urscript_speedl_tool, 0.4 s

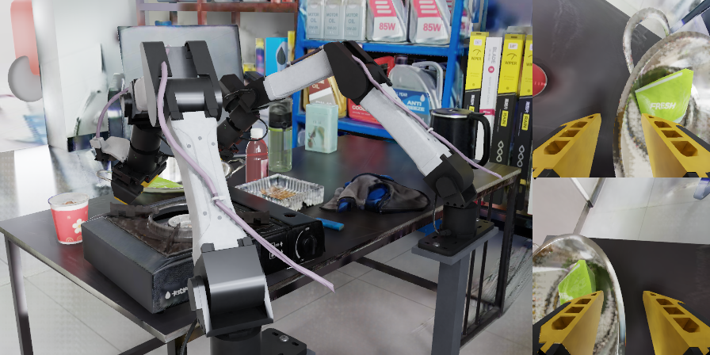R -167 369 1357, -70 71 9, 44 33 84, 50. L -270 369 1132, -29 85 45, 41 -31 86, 51. Camera 436, 0 29 96, 100 0 0

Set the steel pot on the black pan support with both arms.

speedl(in_tool([-0.002, 0.000, 0.001, -0.01, 0.00, 0.01]), a=5) # right
rq_move(131) # right
speedl(in_tool([0.000, 0.000, 0.000, 0.00, 0.00, 0.00]), a=5) # left
rq_move(130) # left
